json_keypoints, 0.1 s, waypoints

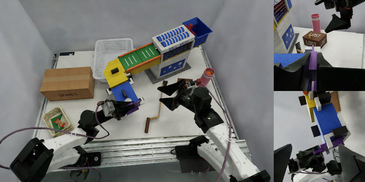R 234 -131 252, 74 62 -26, -20 -17 -96, 83. L 198 21 239, 31 -91 26, -93 -35 -11, 12. Camera -141 10 932, 51 -3 -86, -7 -100 -1
{"right": {"points": [145.7, -206.1, 283.7, 244.4, -122.6, 301.7, 223.9, -140.2, 202.7]}, "left": {"points": [160.4, 130.3, 207.7, 183.1, 15.2, 237.5, 212.7, 26.4, 241.0]}}

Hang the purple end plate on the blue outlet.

{"right": {"points": [146.4, -206.1, 284.7, 244.7, -122.0, 302.8, 224.3, -140.4, 202.9]}, "left": {"points": [160.9, 129.2, 194.1, 189.7, 15.3, 220.2, 208.4, 22.2, 222.0]}}
